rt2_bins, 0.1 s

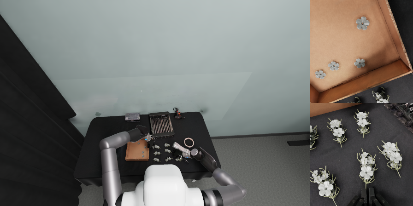R 402 -135 16, 35 66 -67, 89 -47 0, 4. L 443 43 65, -12 -23 -97, 88 -47 0, 19. Camera -63 29 1277, 65 -1 -76, -3 -100 -1

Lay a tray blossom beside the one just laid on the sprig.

0 128 128 128 128 128 128 255 126 115 127 128 128 128 210
